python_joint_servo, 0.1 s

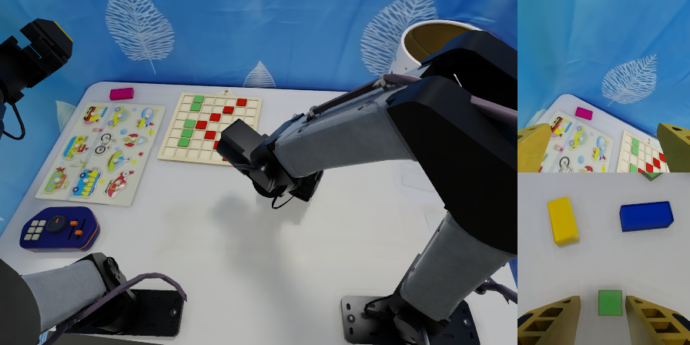R joints 50 98 48 -29 41 75, 270 -71 30, 58 -31 -75, -47 -88 0, 39. L joints 34 65 44 2 28 -17, 350 374 254, 95 9 -29, 20 -89 41, 94. Camera -79 -21 555, 55 5 -84, 4 -100 -4
right.servo_j([0.878, 1.716, 0.829, -0.514, 0.711, 1.308])
right.gripper.move(0.039)
left.servo_j([0.593, 1.142, 0.773, 0.035, 0.486, -0.289])
left.gripper.move(0.094)

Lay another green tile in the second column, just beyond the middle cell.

right.servo_j([0.869, 1.730, 0.809, -0.499, 0.719, 1.311])
